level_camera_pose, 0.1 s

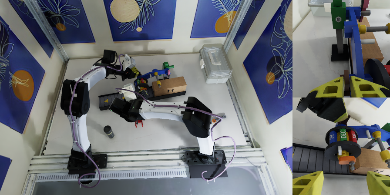R -69 751 492, 11 41 90, 90 -44 9, 49. L -77 769 653, 89 43 18, 20 0 -98, 5. Camera 941, -3 85 53, 100 3 0
R483688373511541590590456509049 L481692413589543518520500402005

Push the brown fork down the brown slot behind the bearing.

R483688373511541590589456509050 L480691413588542519521501402027
